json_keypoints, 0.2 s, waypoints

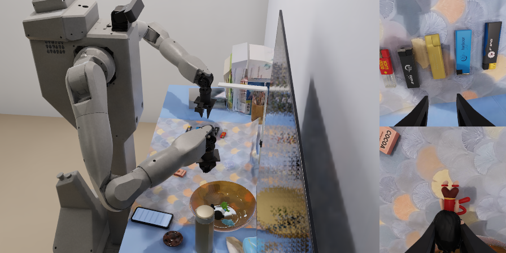R 441 -125 110, -2 19 -98, 98 19 2, 24. L 408 313 101, 0 0 -100, -97 26 0, 30. Camera 497 -1544 1304, -7 82 -56, 100 9 0
{"right": {"points": [443.3, -147.7, 227.7, 419.8, -129.6, 109.3, 462.8, -121.2, 110.2]}, "left": {"points": [407.4, 313.5, 221.4, 383.3, 319.5, 101.3, 432.0, 306.6, 101.4]}}

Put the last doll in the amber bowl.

{"right": {"points": [459.7, -212.9, 234.8, 449.7, -203.6, 115.2, 468.9, -198.0, 115.6]}, "left": {"points": [407.1, 315.8, 221.6, 382.5, 322.1, 101.5, 432.5, 309.2, 101.6]}}
